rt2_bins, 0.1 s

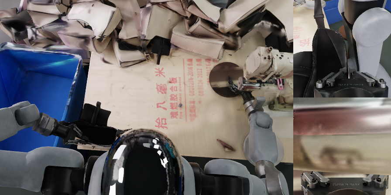R 564 -474 8, 93 20 -32, 18 -98 -9, 91. L 135 236 150, -20 -74 -64, -97 26 0, 8. Camera -2 1 1238, 32 0 -95, 6 -100 2

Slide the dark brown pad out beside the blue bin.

0 126 139 128 128 129 128 27 128 128 128 128 128 128 255
